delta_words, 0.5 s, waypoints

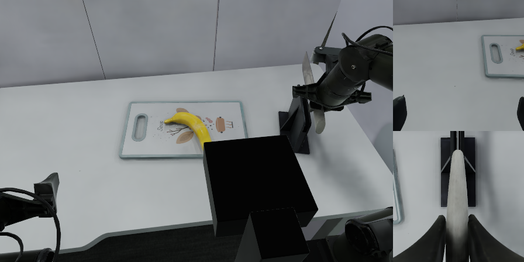R 278 466 477, 5 91 41, 99 0 -12, 18. L -283 404 243, -6 50 86, 100 3 5, 100. Camera 659, 0 76 66, 100 0 0

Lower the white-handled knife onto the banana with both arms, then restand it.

R left 20 down 4 away 16 tipnear 2 ccw 16 tipright 1 close 18 L right 19 up 24 away 27 tipnear 7 cw 12 tipleft 5 close 60
